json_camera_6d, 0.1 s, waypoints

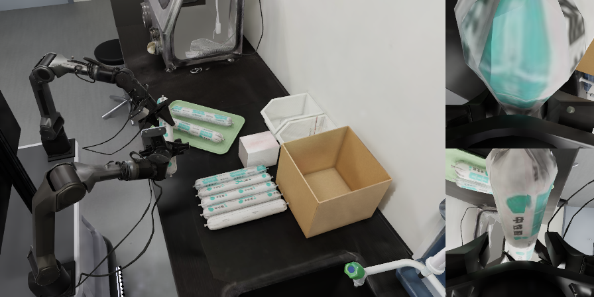R -195 -19 1222, -4 -35 94, -99 15 2, 67. L -201 -80 1265, 59 73 34, 74 -33 -59, 39. Camera 1039, 0 -71 -70
{"right": {"position": [-0.195, -0.019, 1.222], "rotation": [0.144, 0.924, 0.354, -0.989, 0.148, 0.016], "gripper": 0.067}, "left": {"position": [-0.201, -0.080, 1.265], "rotation": [0.321, -0.600, 0.732, 0.738, -0.325, -0.591], "gripper": 0.039}}

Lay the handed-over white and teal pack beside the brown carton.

{"right": {"position": [-0.196, -0.030, 1.240], "rotation": [0.151, 0.919, 0.363, -0.988, 0.148, 0.035], "gripper": 0.068}, "left": {"position": [-0.201, -0.080, 1.267], "rotation": [0.308, -0.602, 0.737, 0.740, -0.335, -0.583], "gripper": 0.027}}
